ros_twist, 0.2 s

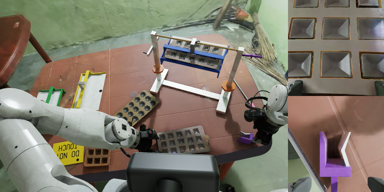R 334 -307 74, 3 9 -100, 97 -24 1, 55. L 293 73 13, 12 -56 -82, -98 -21 0, 57. Camera -4 -11 851, 54 17 -82, 9 -99 -14

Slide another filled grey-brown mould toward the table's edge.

right_twist: {linear: {x: 0.000, y: 0.000, z: 0.000}, angular: {x: 0.00, y: 0.00, z: 0.00}}
right_gripper: {position: 0.056}
left_twist: {linear: {x: 0.012, y: -0.057, z: -0.001}, angular: {x: 0.00, y: 0.00, z: 0.00}}
left_gripper: {position: 0.056}
